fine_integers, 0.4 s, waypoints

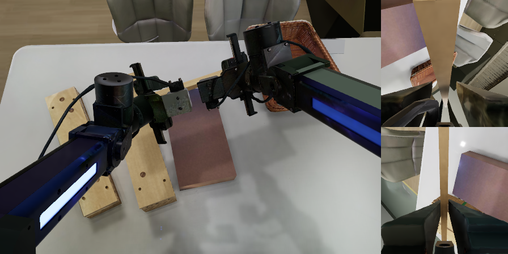R 510 -144 253, 59 23 -77, -77 -12 -63, 8. L 491 -8 251, 55 -63 -55, 76 10 64, 35. Camera 173 13 800, 38 -8 -92, -21 -98 0
50972,-14383,25253,-19434,15886,-4477,821,49055,-846,25062,16404,14008,161,3514

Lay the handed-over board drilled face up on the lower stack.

50963,-14385,25264,-19431,15885,-4479,0,48942,-1029,24958,16284,14100,51,3394
